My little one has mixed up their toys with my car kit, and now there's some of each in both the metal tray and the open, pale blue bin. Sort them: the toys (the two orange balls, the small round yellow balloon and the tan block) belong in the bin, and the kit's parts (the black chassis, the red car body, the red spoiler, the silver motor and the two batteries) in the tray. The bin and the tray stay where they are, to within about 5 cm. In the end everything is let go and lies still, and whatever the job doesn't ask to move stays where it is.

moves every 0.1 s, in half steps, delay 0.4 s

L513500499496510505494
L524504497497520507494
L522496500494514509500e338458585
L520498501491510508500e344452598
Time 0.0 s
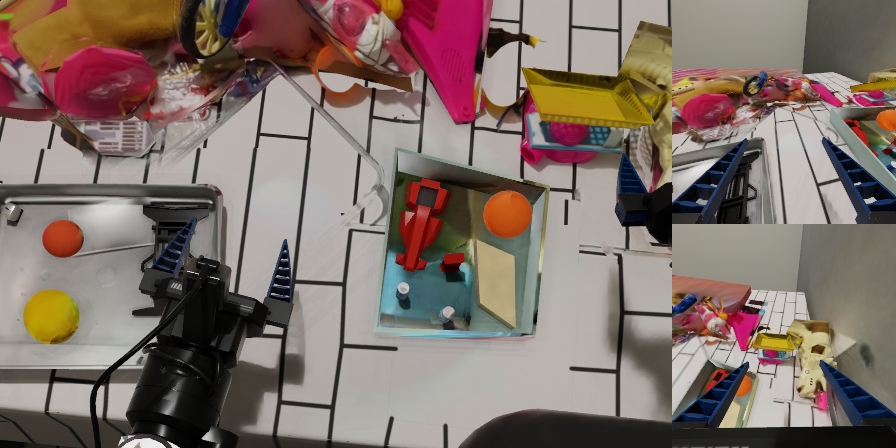C575 R586692320497559581600499504101e591685210 L474720308523525594597501476101e448675183

L529510493484518512493e374452600
L536504493486522511493
L537496498489522509500
L522498500496514505500
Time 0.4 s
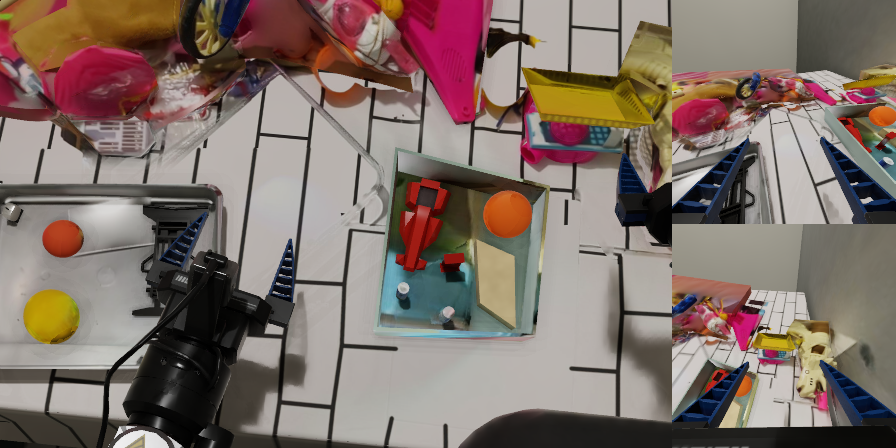C575 R586692320497559581600499504101e591685210 L477720308529529591595504468096e429671193

L520498501496512505493
L527502497491516508493
L531496499492520510500
L523496499495514508500
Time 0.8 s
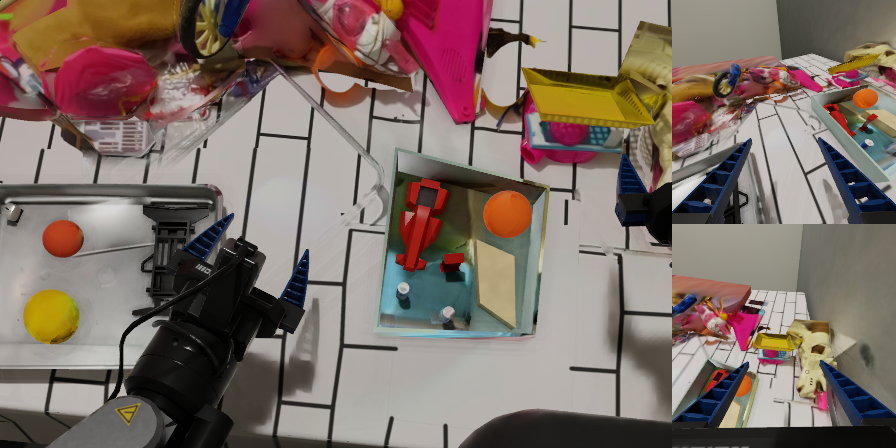C575 R586692320497559581600499504101e591685210 L483720308539538584589508455090e412663210

L522498500494512506493
L529500498493516507493
L532496501494518509500
L526496500493514507500
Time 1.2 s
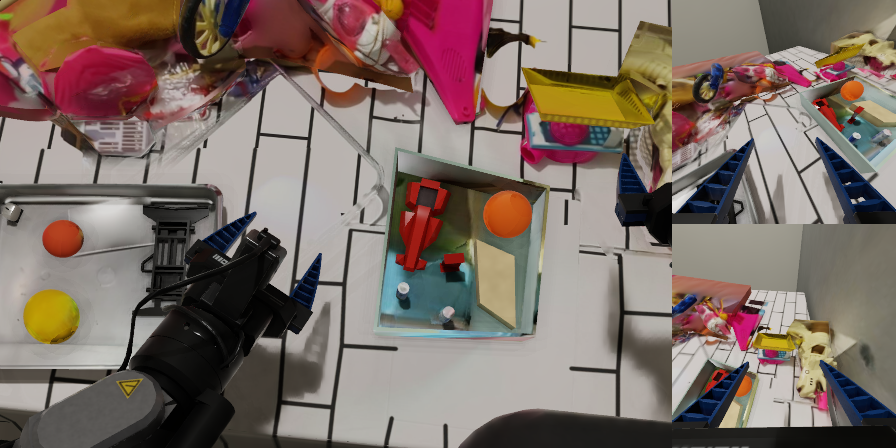C575 R586692320497559581600499504101e591685210 L488721307544545578584510446083e408659219

L524498501494514506492
L529498501494514509492
L531500499494514509500
L531496499494516506500
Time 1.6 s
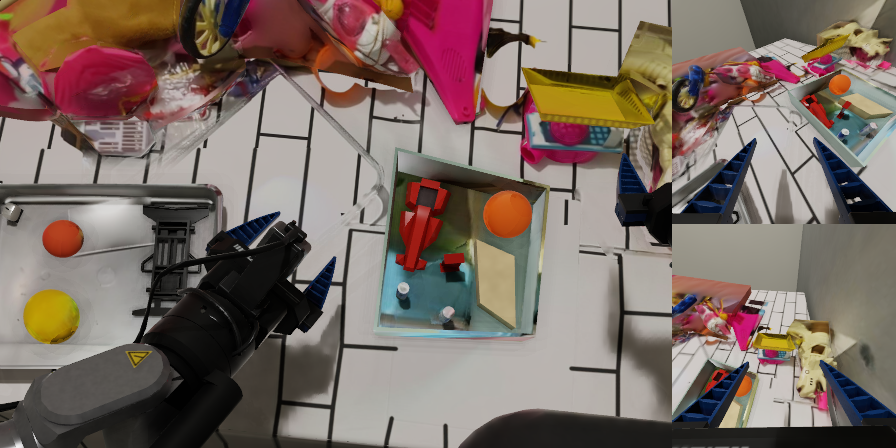C575 R586692320497559581600499504101e591685210 L494721307550552569576511436077e407654231

L517498501496510505500
L515500502496508505492
L522504498494510506492
L527500502494514509500
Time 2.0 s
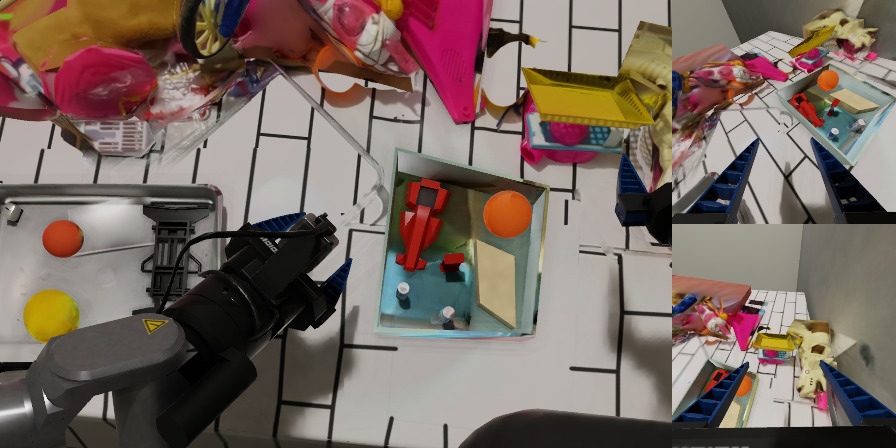C575 R586692320497559581600499504101e591685210 L500721306554558561569511428070e407651241

L527500502493514507500
L520498506496510505500
L521502503496510505492
L528502499494512506492
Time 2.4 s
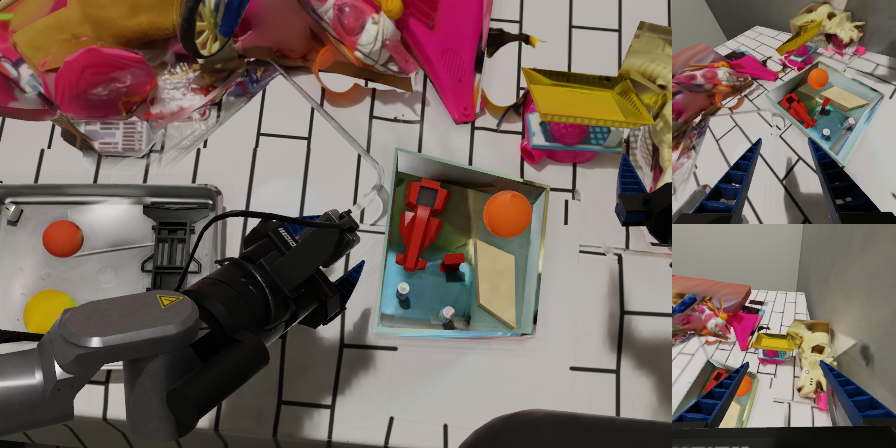C575 R586692320497559581600499504101e591685210 L504721306556562555563511423063e409648248

L531500499494512506500
L529500501494512506500
L523502502496510505500
L524502501496508505493
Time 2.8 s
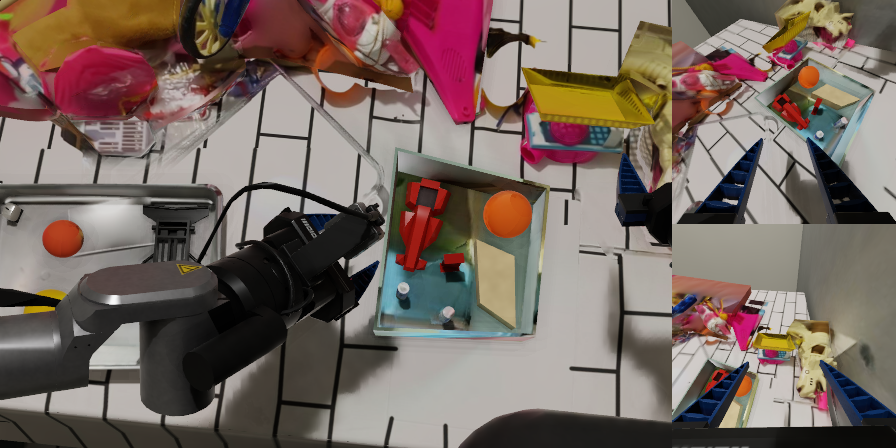C575 R586692320497559581600499504101e591685210 L508721306557567547556510418057e412645256

L528504499494510506493
L531504499496512505500
L530504502496510505500
L523504499496508505500
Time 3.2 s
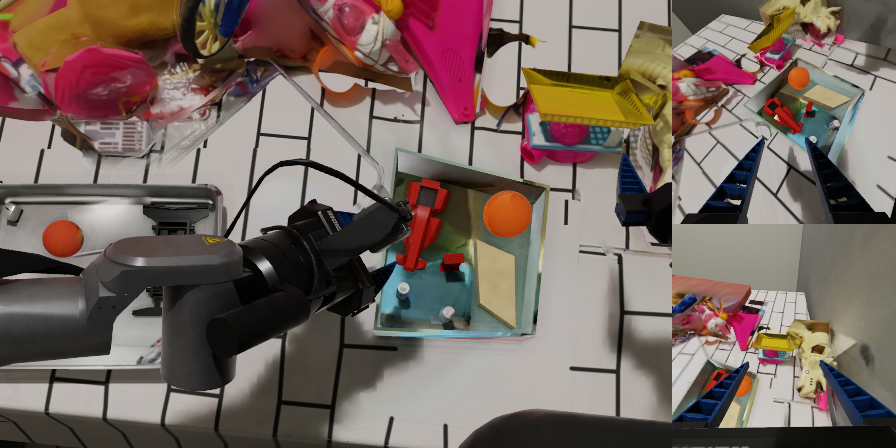C575 R586692320497559581600499504101e591685210 L514722305558571540549509413054e417642264

L523504502496508505493
L524508501494510506493
L529506501496510505500
L529506501496510505500
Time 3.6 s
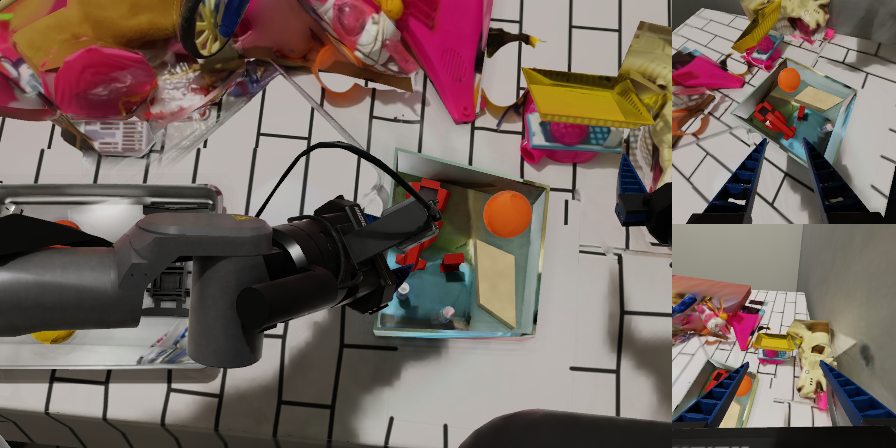C575 R586692320497559581600499504101e591685210 L520723305558575533542507409049e424640271

L525506498496508505500
L523506502498506504494
L522510500498506504494
L521510499497508502500
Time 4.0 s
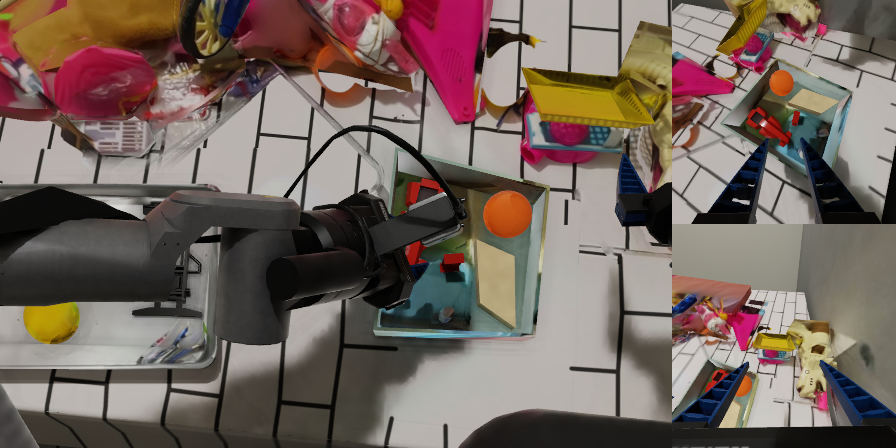C575 R586692320497559581600499504101e591685210 L526724305557578525535505406042e430638276

L519508500497506502500
L515508502498504504500
L516506499498506504500
L512504500
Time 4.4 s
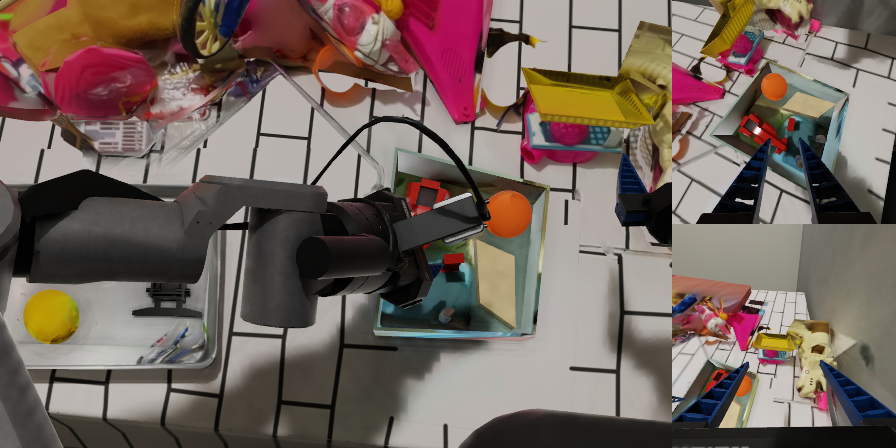C575 R586692320497559581600499504101e591685210 L530726304556580521531504405037e435636280

L510504501498502501494
L510508501498502501494
L510506501498504501500
L509506499
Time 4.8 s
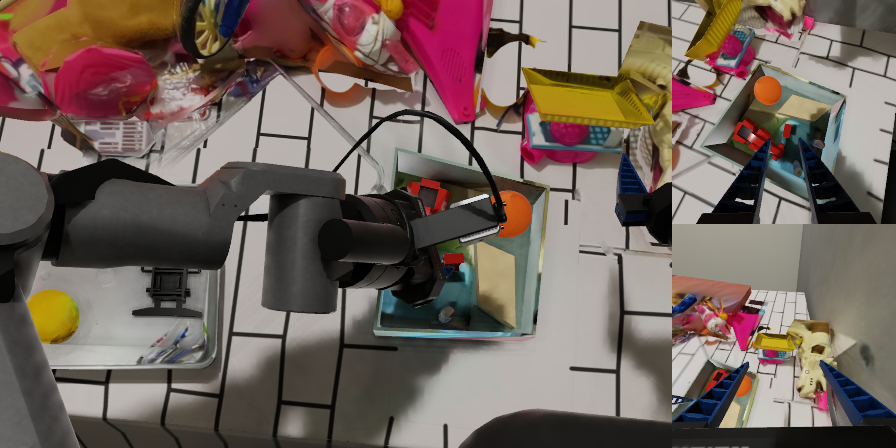C575 R586692320497559581600499504101e591685210 L533727304555581518527503404037e440635282

L508506502499502503500
L509506499
L507506500498502501500
L507506500
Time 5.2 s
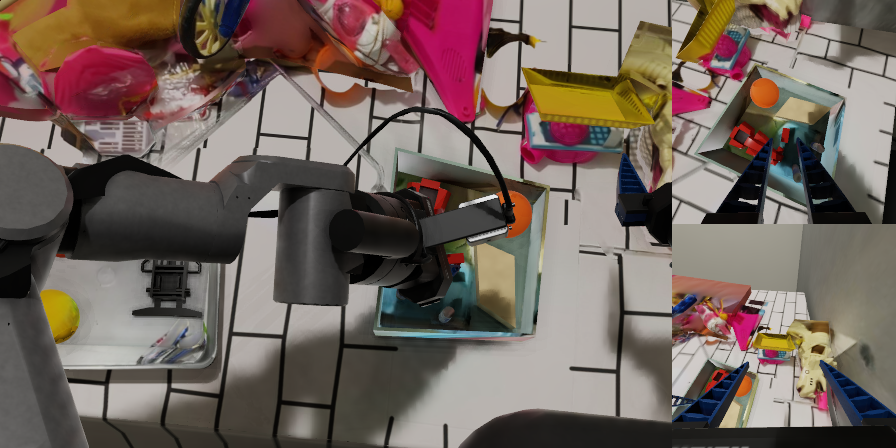C575 R586692320497559581600499504101e591685210 L535728304555582516525502403032e443635283

L508506502499502503500
L509506499
L507506500498502501500
L507506500498502501500
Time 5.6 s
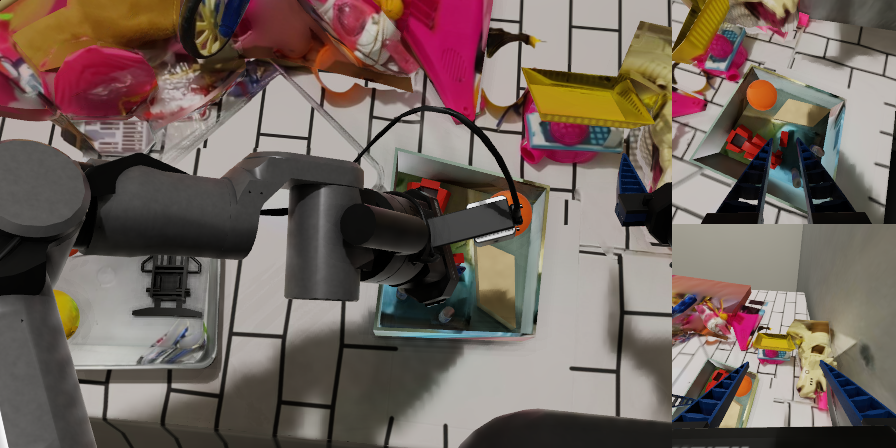C575 R586692320497559581600499504101e591685210 L537730304555582514524501403032e446635284

L508506502498502501500
L506504501
hold
hold
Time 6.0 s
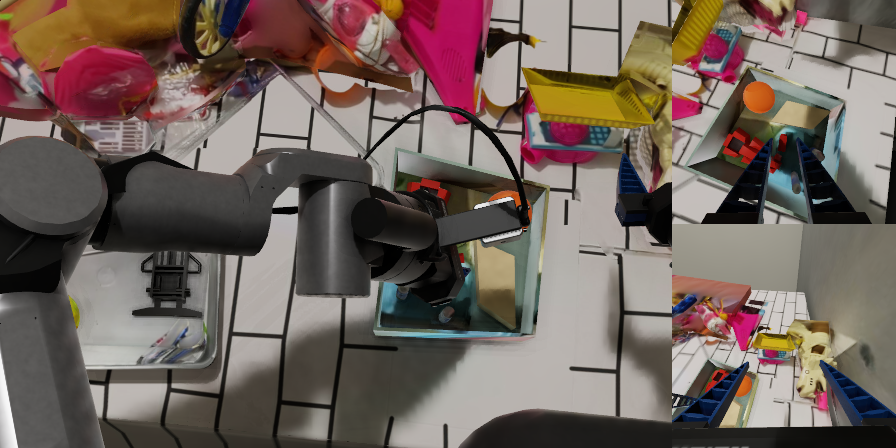C575 R586692320497559581600499504101e591685210 L538731304554583513522500402032e448635285

hold
hold
L498510501500512500500
L494522502500522500500
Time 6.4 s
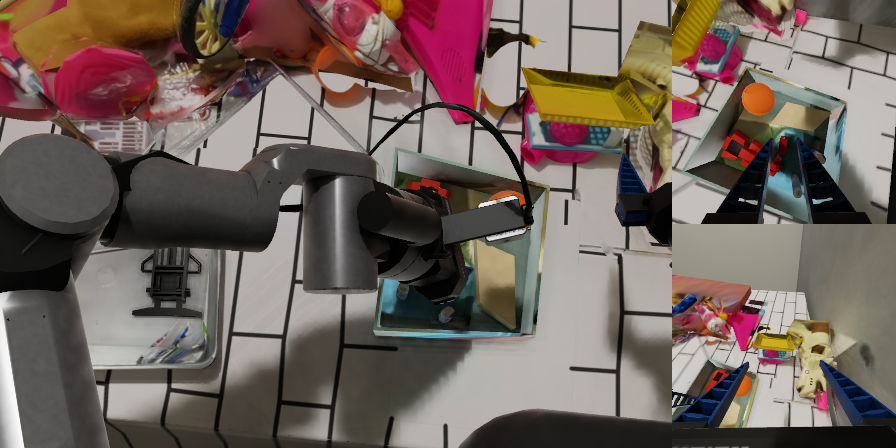C575 R586692320497559581600499504101e591685210 L539731304554583512521500402032e450635286

L493522507501518502500
L496524505501508502500
L498526501500504500500e498536489
L498528497e495538489
L499522498
L502520499
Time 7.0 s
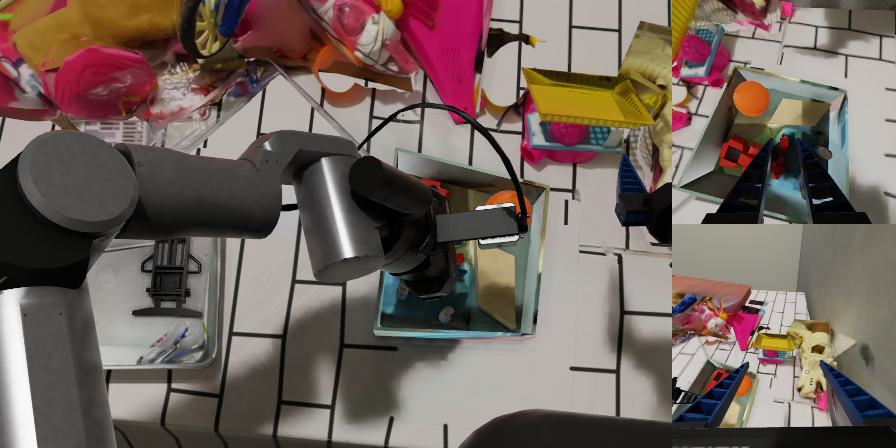C575 R586692320497559581600499504101e591685210 L538735305555584505509501400032e452635286

L502512499500500500468
L501504497499500498468
L500500500500500500483
L498500501498500501490
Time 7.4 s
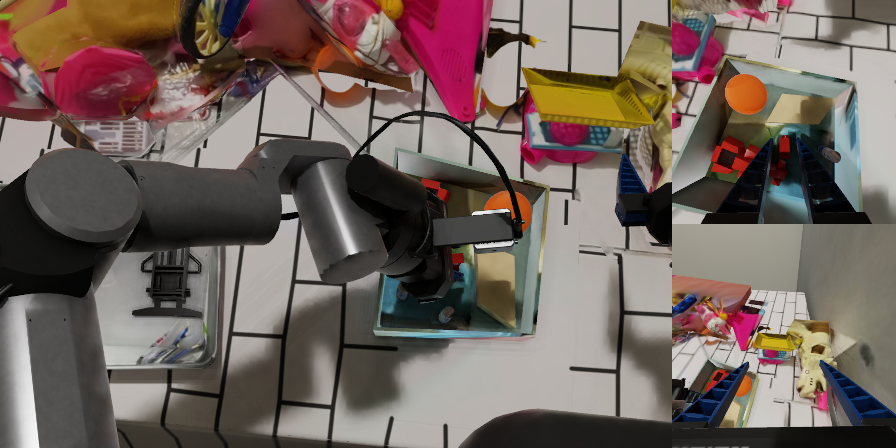C575 R586692320497559581600499504101e591685210 L538740305555584505507501400032e452640285

L498500501500502500490
L500500500500498500490
L500478500
L499456498
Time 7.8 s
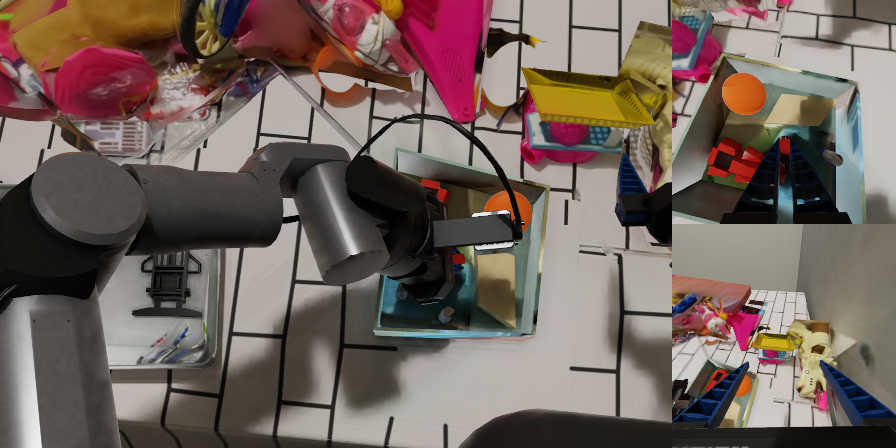C575 R586692320497559581600499504101e591685210 L538741305555584504506500400011e452641284

L498424504
L499404503
L503412505e472460501
L502432503e477474498
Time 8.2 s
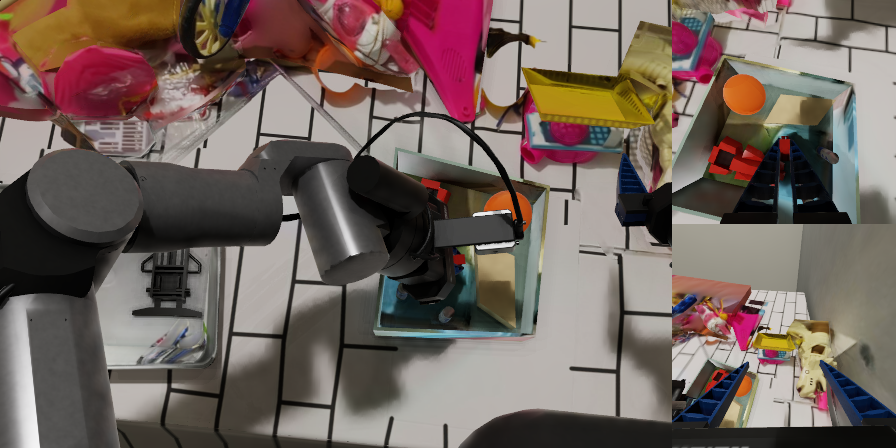C575 R586692320497559581600499504101e591685210 L538737304555584504508500400011e451638285

L501466502
L501488502
hold
hold
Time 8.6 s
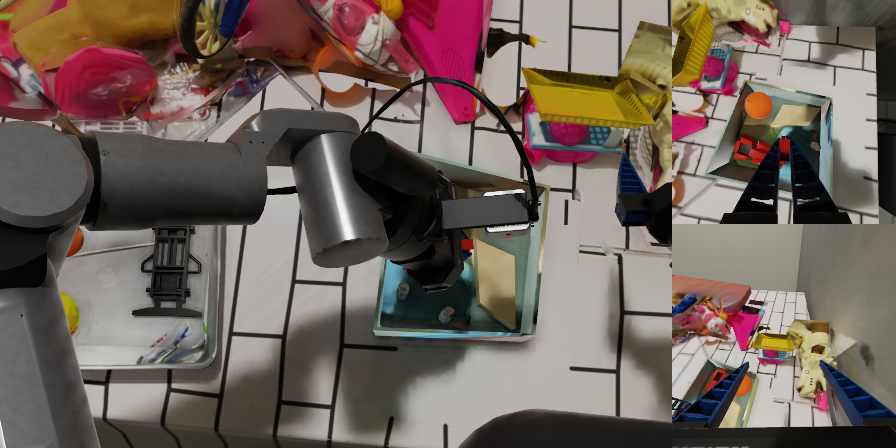C575 R586692320497559581600499504101e591685210 L538720304555584504507500400011e447630286

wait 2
L494500502499498498490e492502498
L475506506498492497490e472510490
L448516512497482492490e444520476
L422524515498474489490e420526461
L395530510496470491490e403526446
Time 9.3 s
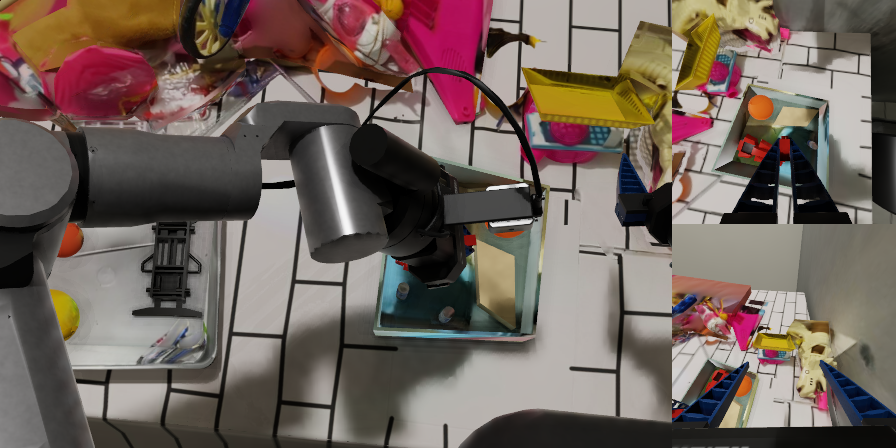C575 R586692320497559581600499504101e591685210 L538719305555583504507500400011e443629285

L372532504496466491490e394520428
L353532492498464494490e392508413
L340530477499466498490e396494400
L338524459500468500490e407476396
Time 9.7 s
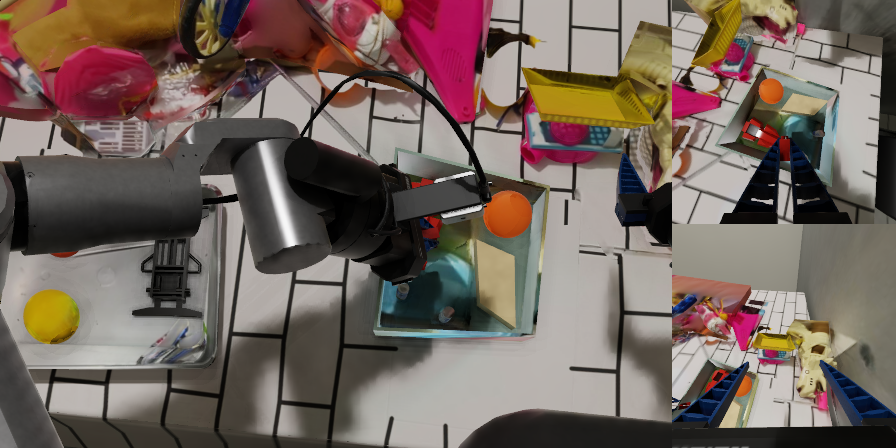C575 R586692320497559581600499504101e591685210 L523723308559580513524498403011e430632277

L340516443500472504490e421458396
L353506430498480508490e440446403
L374496426498486508490e456438417
L396492427498492511490e471436433
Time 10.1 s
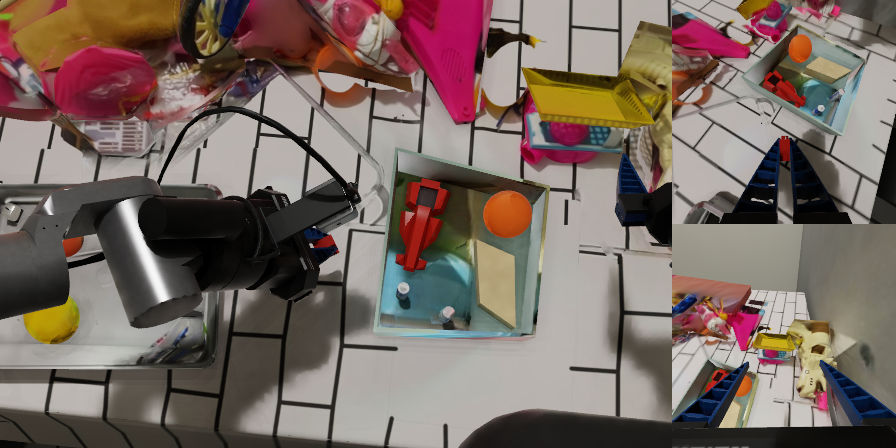C575 R586692320497559581600499504101e591685210 L491728305556578528548497412011e410630259

L419492433497496509490e485442450
L446490449497498507490e493454467
L470494467e497472481
L491496487e500488493
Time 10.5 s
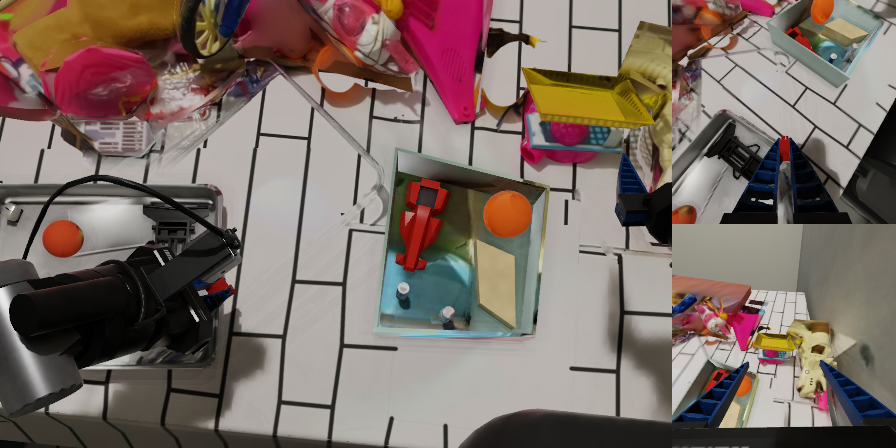C575 R586692320497559581600499504101e591685210 L467728292549581533557499418011e400621243

hold
hold
hold
hold
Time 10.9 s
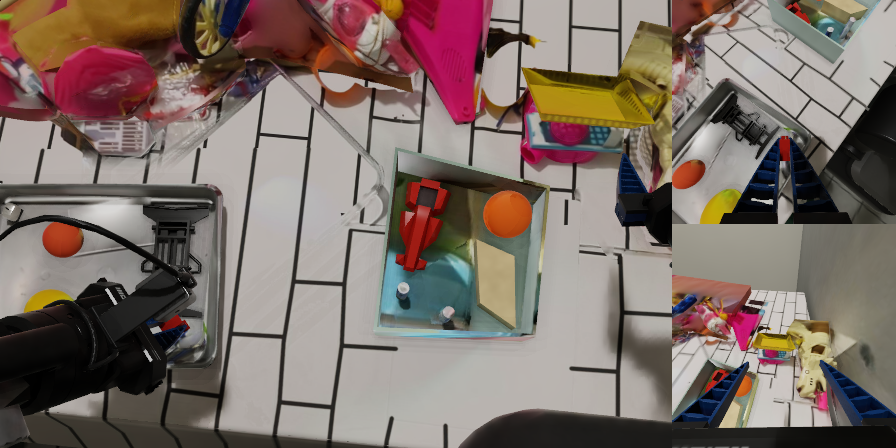C575 R586692320497559581600499504101e591685210 L457726283545583532558500418011e398613237

L500512500
L500524500
L500530500
L498532501
L497522499
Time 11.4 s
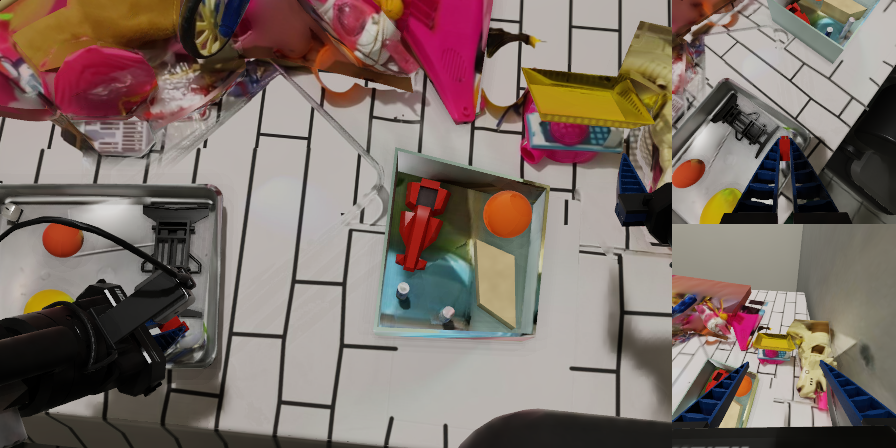C575 R586692320497559581600499504101e591685210 L457726283545583532558501418011e398613236

L499522498
L500528500
L500532500
L498530501
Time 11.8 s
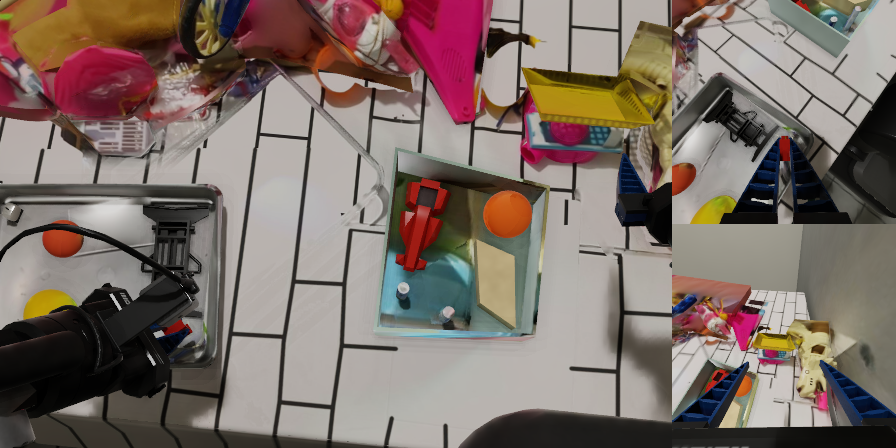C575 R586692320497559581600499504101e591685210 L457732283545583532557500418011e398619237

L498522501
L499516498
L500516500
L500514500
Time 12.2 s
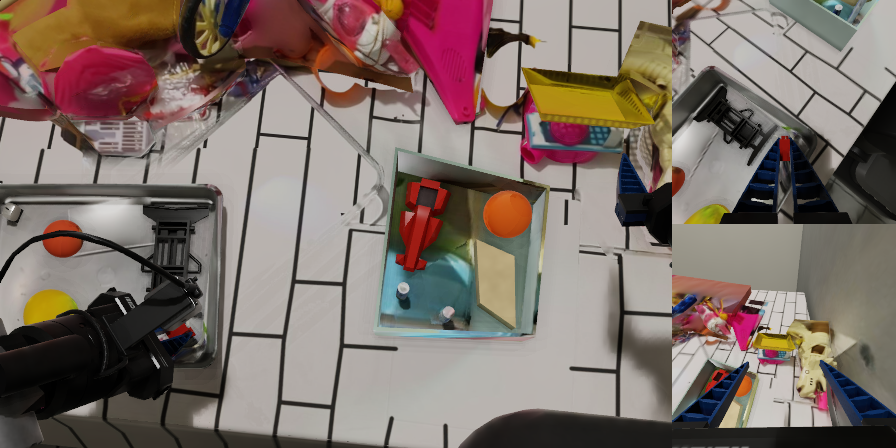C575 R586692320497559581600499504101e591685210 L457738283545583532558501418011e398624237

L500510500
L500506500500500500514
L500504500500500500511
L500502500500500500507
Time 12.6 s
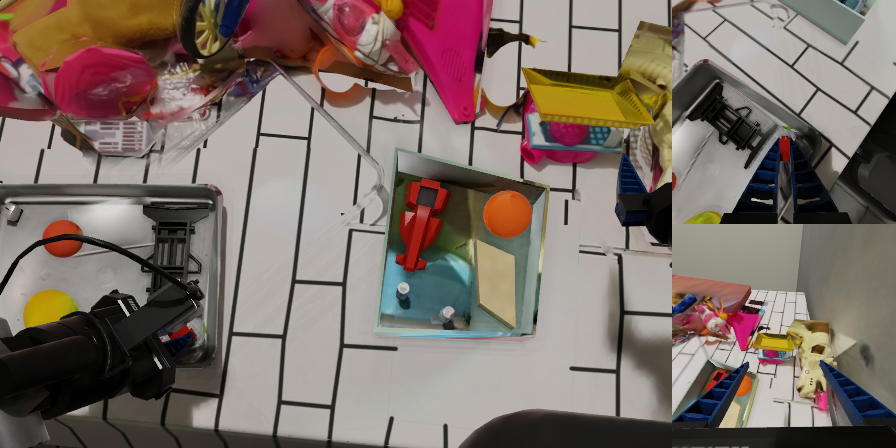C575 R586692320497559581600499504101e591685210 L457741283545583532558500418011e399626237

hold
hold
hold
L499476498
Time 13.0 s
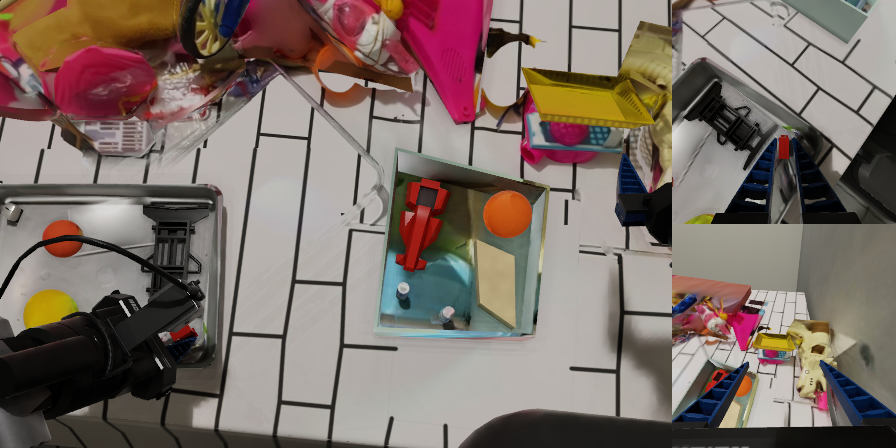C575 R586692320497559581600499504101e591685210 L457741283545583532558501418021e399627237

L499450498
L499446503500498500511
L500454504500498500511
L499444503500500500507
L498430501
L499434503
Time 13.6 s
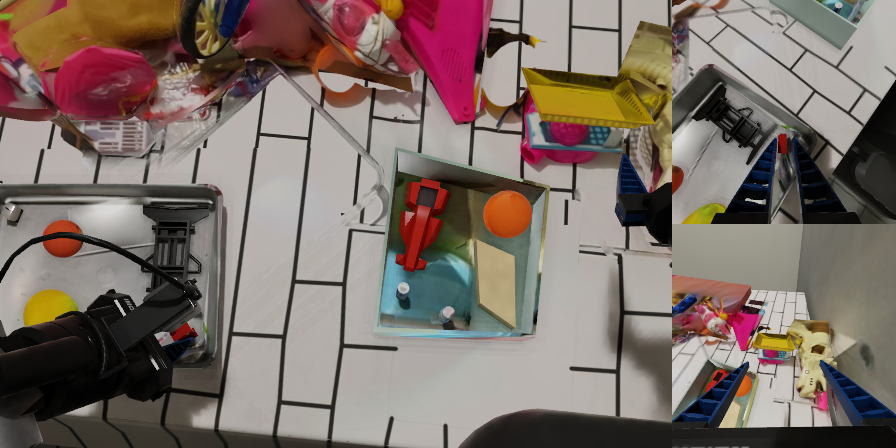C575 R586692320497559581600499504101e591685210 L457734283545583532558500418025e398620237

L501448502
L501472502
L501490502
hold
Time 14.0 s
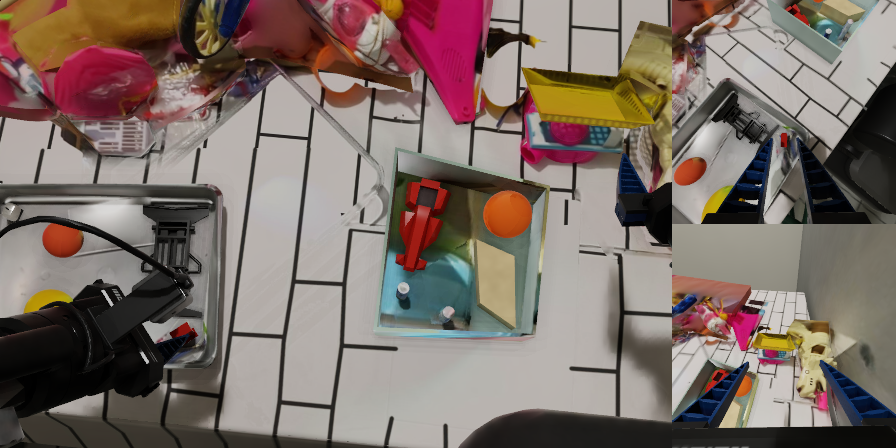C575 R586692320497559581600499504101e591685210 L457722283545583532558500418031e399610236

hold
hold
hold
hold
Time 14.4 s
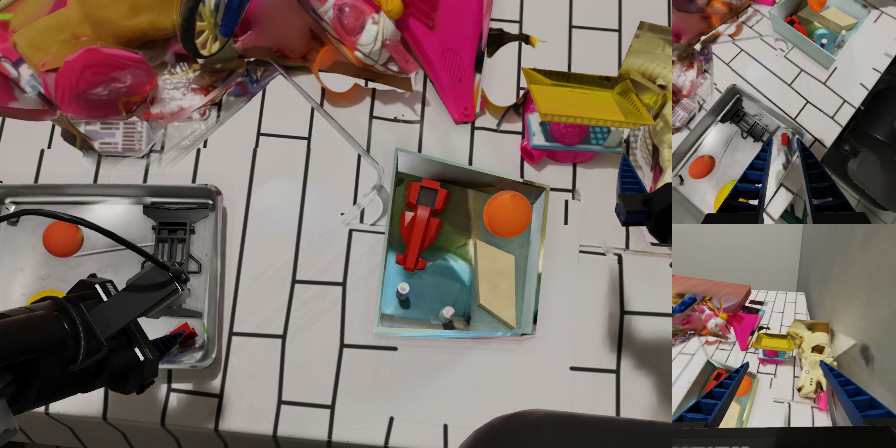C575 R586692320497559581600499504101e591685210 L457719283545583532558500418031e399605235

hold
L504502502499498498500e499504503
L514508510495494496500e499516510
L526518519490488495500e500534522
L542526528486484493500e503548534
L559530536484482489500e509558547
L574532538478480488500e517566560
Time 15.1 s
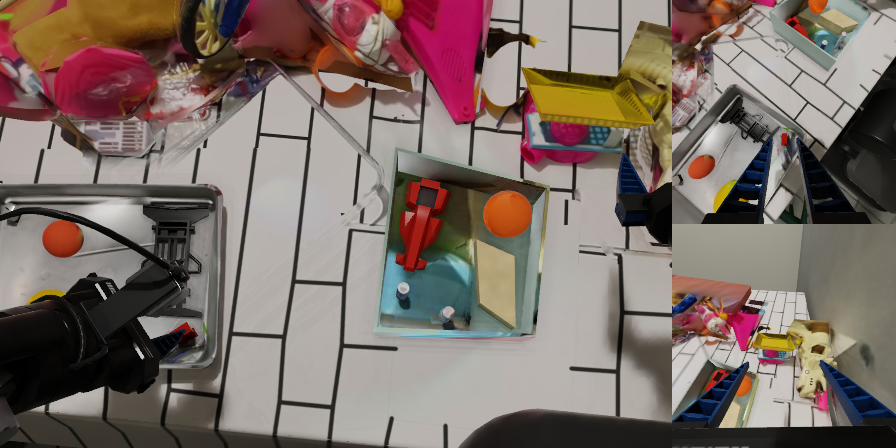C575 R586692320497559581600499504101e591685210 L458719284545583532560498420031e399607237

L590534537473478491500e530568573
L606530536471478492500e545568585
L620524532471482495500e562560593
L626518526469484501500e581550600
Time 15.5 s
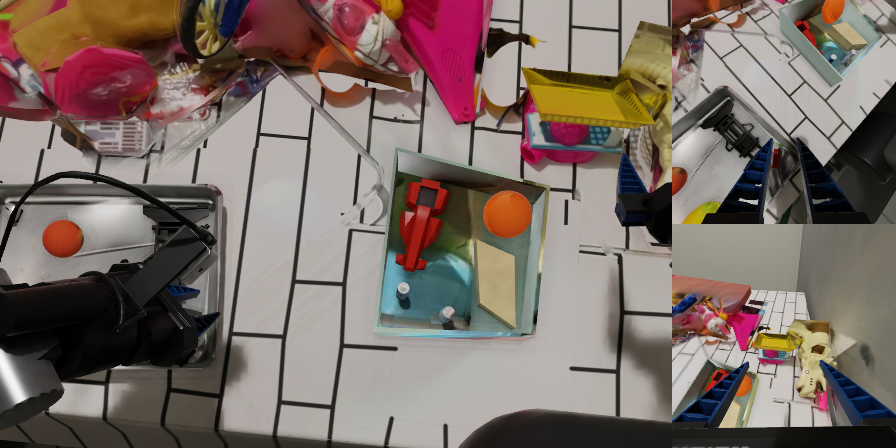C575 R586692320497559581600499504101e591685210 L467724289547584528569485429031e401616244

L630510517470486505500e598538601
L627502506472486511500e614524596
L619496497474488519500e625510588
L611490491482490524500e634496576
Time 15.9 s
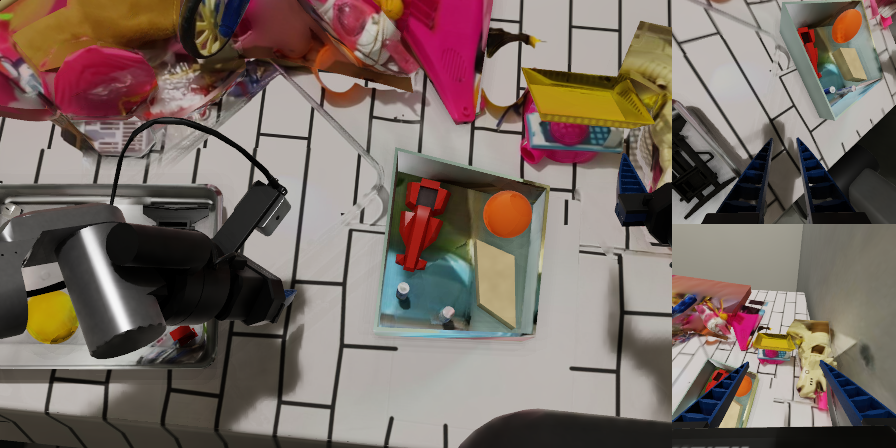C575 R586692320497559581600499504101e591685210 L489731295546587516579468448031e411629261

L596486486487490527500e636486560
L581484482493492530500e635478544
L566482484499490529500e627472528
L551482484503492527500e614472515
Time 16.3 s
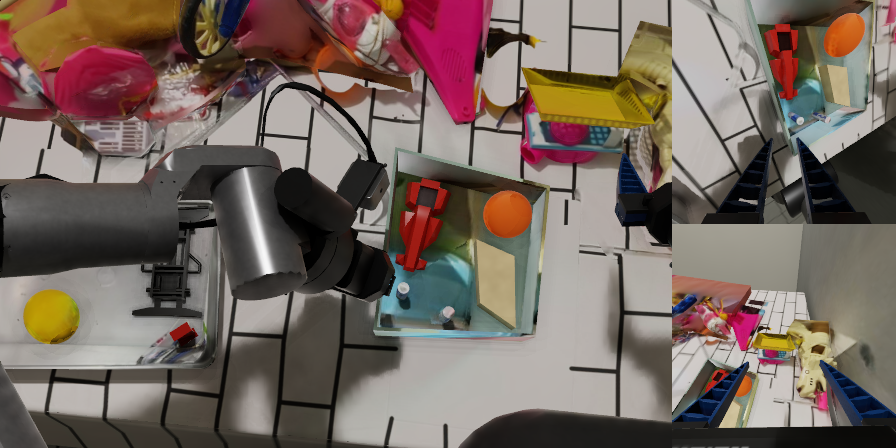C575 R586692320497559581600499504101e591685210 L517731295534594501589468467031e438632281

L536484486506492527500e599474506
L528486489507494522500e583478499
L519488493505496516500e559484496
L508494497504498509500e533490496
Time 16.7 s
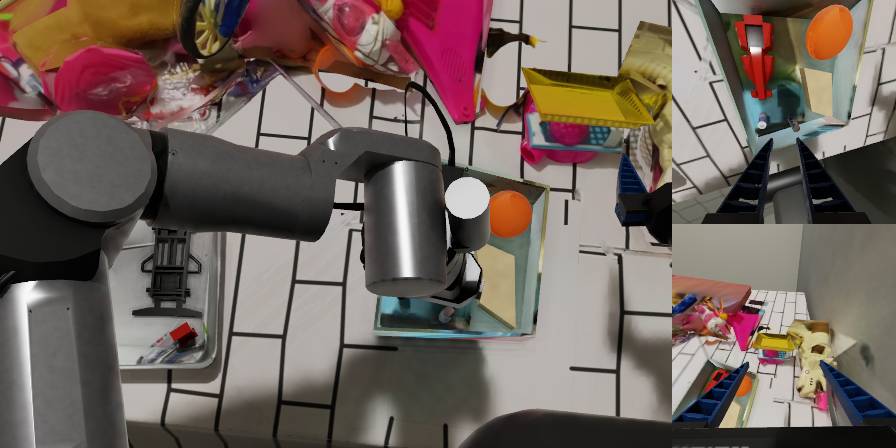C575 R586692320497559581600499504101e591685210 L530728291513599499596487476031e462628288

Le513496499
hold
hold
hold
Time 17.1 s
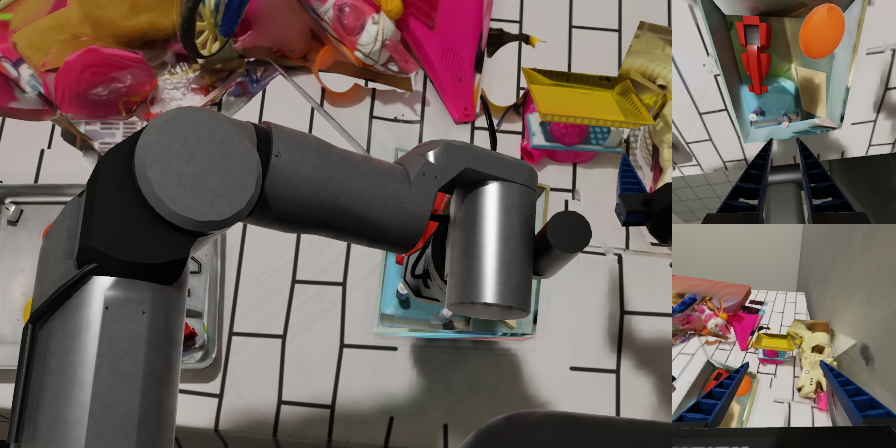C575 R586692320497559581600499504101e591685210 L535725289502600503598499479031e475625288

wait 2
L500512500
L500524500
L499530498
L500520500
L500520500
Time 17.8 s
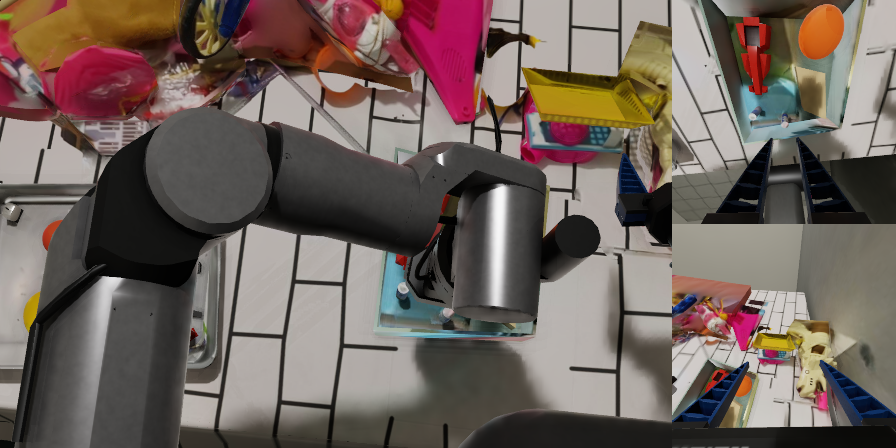C575 R586692320497559581600499504101e591685210 L535726289501600503598500480031e476625288

L503526501
L501530497
L502528499
L500528500
